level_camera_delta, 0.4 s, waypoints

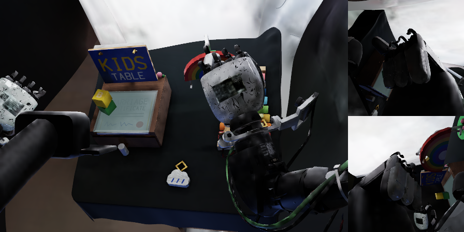R -16 524 432, -20 64 74, 17 77 -62, 74, tips 9 116 77, 9 17 83, 17 73 10, 36 72 1, 51 71 -11. L -498 583 492, 7 92 38, 59 -35 73, 17, tips 39 -93 72, 37 -48 74, 22 -73 14, 35 -72 0, 48 -70 -14. Camera 724, -18 80 57, 98 22 0

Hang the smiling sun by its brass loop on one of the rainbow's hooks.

R536590451437504480494t500500500i500501500 L500500500500500500504t500500500i500499500
